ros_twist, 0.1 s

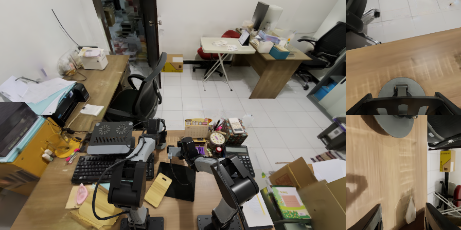R 393 -11 63, 73 31 -61, 64 -1 77, 41. L 443 108 119, 65 -14 -75, -20 -98 1, 58. Camera -63 52 849, 68 -3 -74, -3 -100 1

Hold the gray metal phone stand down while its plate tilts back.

right_twist: {linear: {x: 0.000, y: 0.000, z: 0.000}, angular: {x: 0.00, y: 0.00, z: 0.00}}
right_gripper: {position: 0.040}
left_twist: {linear: {x: -0.005, y: -0.002, z: -0.007}, angular: {x: 0.02, y: 0.02, z: 0.03}}
left_gripper: {position: 0.018}
